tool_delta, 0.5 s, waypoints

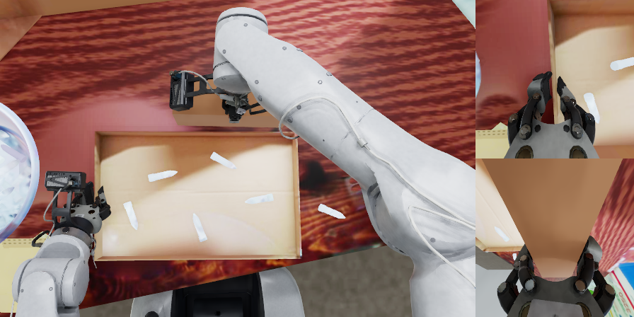R 29 730 211, -1 100 0, 2 0 100, 88. L -278 828 21, 1 77 64, 100 0 -1, 9. Camera 850, 5 99 12, 100 -5 0

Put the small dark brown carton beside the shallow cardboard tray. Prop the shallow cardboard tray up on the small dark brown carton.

R507501541500499498532 L499500500500501500491
